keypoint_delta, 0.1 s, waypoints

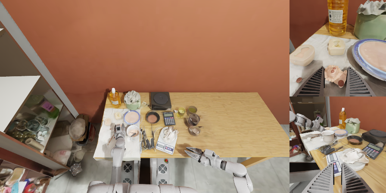R 325 1065 349, -71 47 52, 59 0 81, 19. L -252 1220 641, -20 54 81, 97 0 24, 59. Camera 1241, 0 77 64, 100 0 0

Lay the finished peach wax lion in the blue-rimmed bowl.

R499501500498501495503501502 L490477498512500496520500510
